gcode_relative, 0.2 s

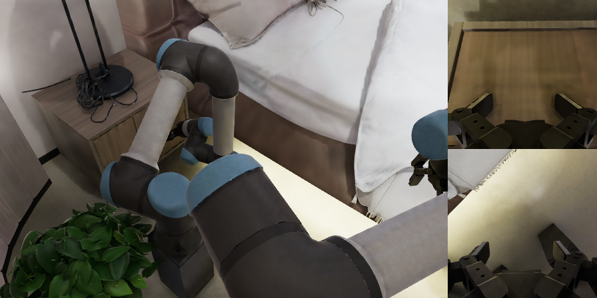R 325 -248 547, -4 3 -100, -66 -75 0, 85. L 395 725 118, 0 82 -58, -100 0 1, 85. Camera -315 -194 1186, 53 45 -72, 65 -76 0

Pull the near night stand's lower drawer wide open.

T2 G91 G1 X-0.5 Y-18.3 Z6.2 A0.0 B0.0 C0.0 S85.0
